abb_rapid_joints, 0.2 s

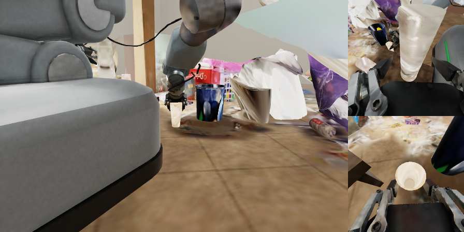R joints -62 63 -16 87 28 -22 11, 428 -42 81, 61 36 -71, 51 -86 0, 57. L joints 39 3 60 -118 -33 -26 15, 190 162 296, 24 -82 -51, -95 -30 3, 97. Camera -476 -579 323, 83 50 -25, 52 -85 0
T_ROB_R: MoveAbsJ [-61.8,63.2,-16.0,86.6,28.5,-21.5,10.7], vmax, fine, tool0;
T_ROB_R: g_MoveTo 57.0;
T_ROB_L: MoveAbsJ [38.6,2.7,60.2,-117.7,-33.2,-26.0,15.4], vmax, fine, tool0;
T_ROB_L: g_MoveTo 96.9;

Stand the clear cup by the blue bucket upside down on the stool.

T_ROB_R: MoveAbsJ [-61.7,63.3,-15.9,86.5,28.6,-21.7,10.7], vmax, fine, tool0;
T_ROB_R: g_MoveTo 54.1;
T_ROB_L: MoveAbsJ [37.8,9.4,59.1,-120.9,-35.3,-28.3,18.8], vmax, fine, tool0;
T_ROB_L: g_MoveTo 96.7;
